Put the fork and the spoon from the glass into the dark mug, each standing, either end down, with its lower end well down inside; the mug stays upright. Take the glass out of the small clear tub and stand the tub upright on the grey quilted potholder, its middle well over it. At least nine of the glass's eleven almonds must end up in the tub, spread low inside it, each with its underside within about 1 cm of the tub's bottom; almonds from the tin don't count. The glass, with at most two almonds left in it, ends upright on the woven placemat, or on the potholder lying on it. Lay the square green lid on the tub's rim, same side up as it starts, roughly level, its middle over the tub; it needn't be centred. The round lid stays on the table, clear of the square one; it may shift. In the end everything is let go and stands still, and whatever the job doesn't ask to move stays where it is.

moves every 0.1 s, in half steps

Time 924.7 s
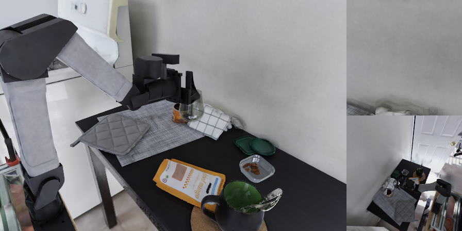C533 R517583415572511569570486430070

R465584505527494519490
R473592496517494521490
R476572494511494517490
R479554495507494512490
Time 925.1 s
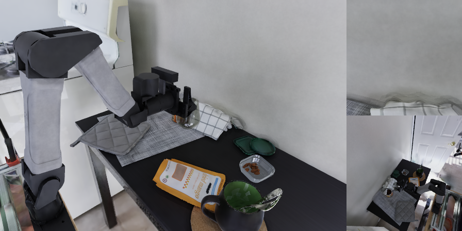C533 R516593415572508569570496428070

R481542495506494509490
R483542494503494507490
R480544493501494508490
R480538493499494509490
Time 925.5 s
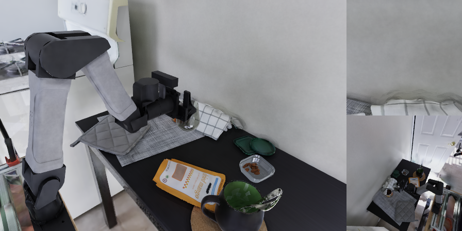C533 R516596416572506569570498428070

R482536492499494509490
R483534494500494506490
R481538495500492506490
R480536493498492507490
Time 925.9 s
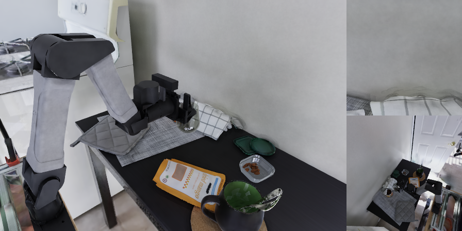C533 R516598416572506569569498428070

R480532493499492509490
R480524493500492506490
R480522493500492506490
R480522493500492506490
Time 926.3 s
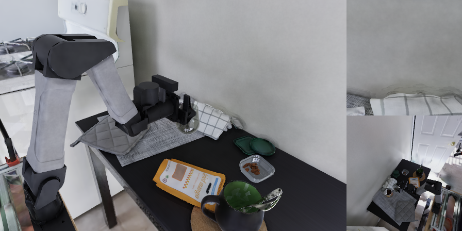C533 R516599415572507569569498428070

R480522493500492506490
R484518498500494506490
R490508502501494504490
R494502502
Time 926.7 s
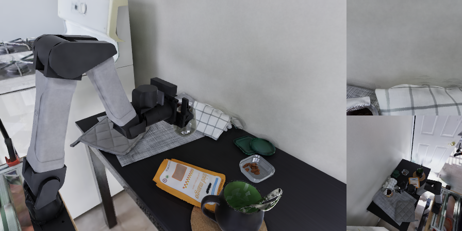C533 R513602415570508571571500430070

hold
hold
hold
R503500497
R503500497
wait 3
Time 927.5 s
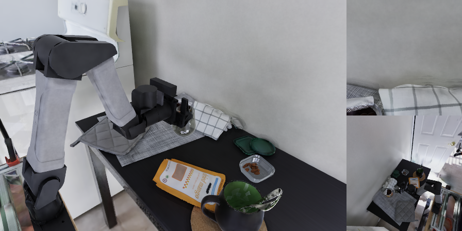C533 R513602415569508572572500431070

R501500497498502501514
R501500497498502501505
hold
hold
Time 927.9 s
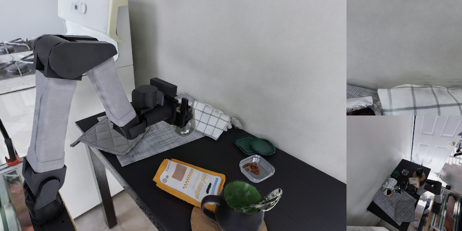C533 R513602415569508572572500431073

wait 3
R497486497
R494472496
R486454486
R479440478
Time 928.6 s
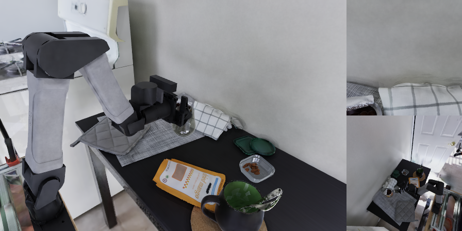C533 R512599413569511572572501431073

R477440464504502499500
R478448455501502502500
R496460446497506508463
R513464441494508513463
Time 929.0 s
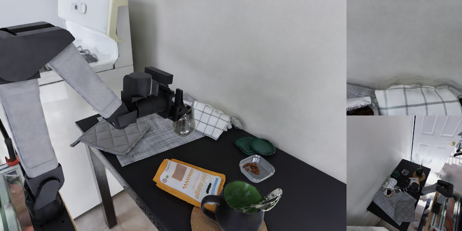C533 R509592405571516569570501428048

R533466442494510517477
R546460448495508519500
R562446456498508516506
R566434461501508513500
